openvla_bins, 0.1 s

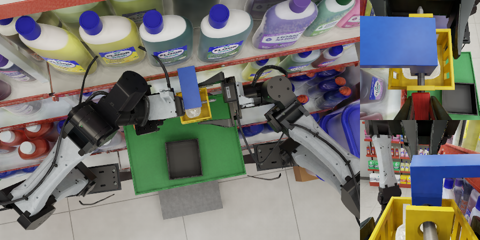R 49 -37 1095, -98 18 -6, -18 -98 3, 85. L -24 -28 1062, 68 -8 73, 19 98 -7, 16. Camera 1370, 0 -11 -99

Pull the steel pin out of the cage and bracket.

128 127 129 128 128 128 220 129 127 130 128 128 128 0
